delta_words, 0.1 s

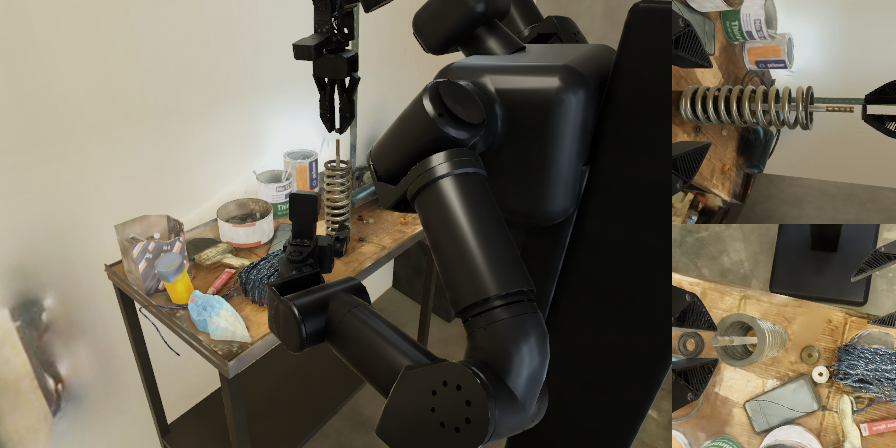R 3 315 991, 3 100 4, -88 0 47, 22. L -24 473 821, 16 17 97, 99 0 -16, 61. Camera 648, 0 49 87, 100 0 0

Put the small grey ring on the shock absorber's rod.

R right 2 near 1 ccw 1 tipleft 1 close 22 L right 0 tipaway 0 open 2
